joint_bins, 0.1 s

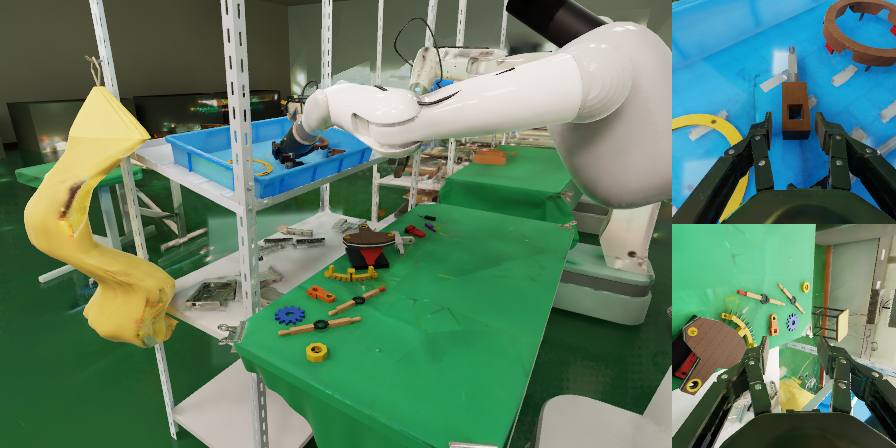R joints 124 -57 -84 40 -43 -94 -78, 408 -26 305, -10 75 -66, 4 66 75, 53. L joints -108 62 67 -58 93 35 -65, 743 28 314, 72 -55 -43, -64 -76 -9, 46. Camera 2 988 551, 47 -81 -35, -86 -51 0

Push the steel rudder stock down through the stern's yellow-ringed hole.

128 128 128 128 128 128 128 137 128 130 127 132 126 128 131 122
